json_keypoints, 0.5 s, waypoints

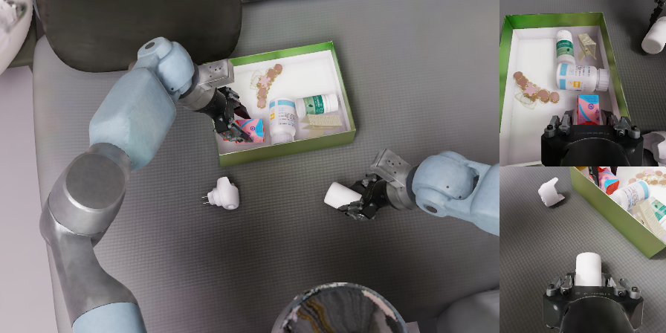R 435 -175 46, 29 37 -88, 78 -63 -1, 44. L 616 -16 46, -6 -48 -88, -99 11 1, 47. Camera -45 97 1477, 37 -7 -92, -17 -99 0
{"right": {"points": [399.7, -220.2, 151.5, 410.0, -155.2, 46.2, 459.9, -195.5, 45.6]}, "left": {"points": [622.9, 41.5, 151.1, 582.5, -12.1, 46.1, 649.5, -19.5, 45.7]}}

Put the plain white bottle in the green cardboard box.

{"right": {"points": [455.7, -213.3, 227.9, 468.8, -151.8, 122.2, 512.2, -183.6, 122.7]}, "left": {"points": [601.3, 57.1, 213.5, 561.9, 1.3, 108.4, 634.0, -2.8, 108.4]}}
